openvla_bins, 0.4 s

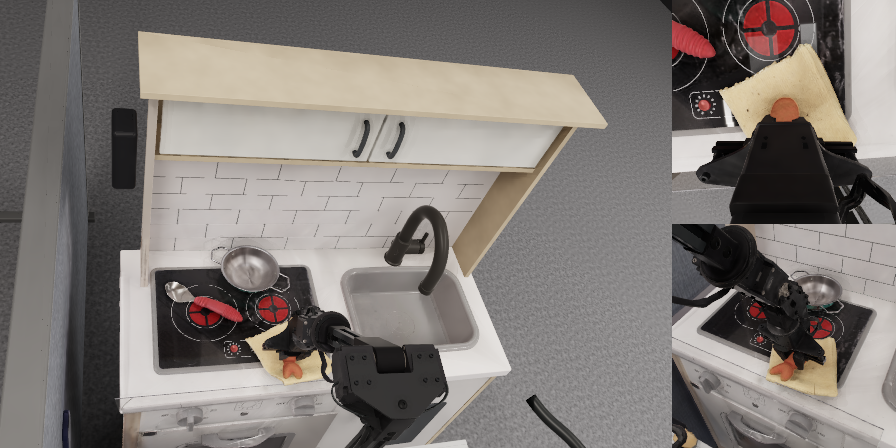R -71 202 971, -28 41 87, 96 6 29, 17. Camera 885, 26 -63 -73

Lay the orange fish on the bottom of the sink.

136 116 115 129 129 129 0
